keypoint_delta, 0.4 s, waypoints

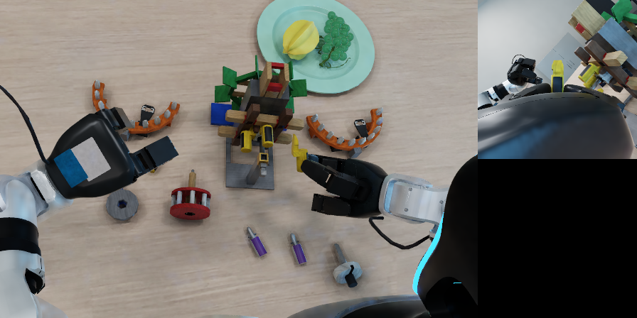R 207 585 272, -94 -16 30, 8 75 66, 14, tips -33 75 131, -33 95 124, -59 42 53. L -12 545 250, 57 73 38, 78 -62 4, 27, tips 25 66 118, 26 100 121, 54 44 49. Camera 728, 17 89 42, 98 -19 0

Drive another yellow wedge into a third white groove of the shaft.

R482539485514514544507501510t500500500i500500500 L500500500504497500496503500t500500500
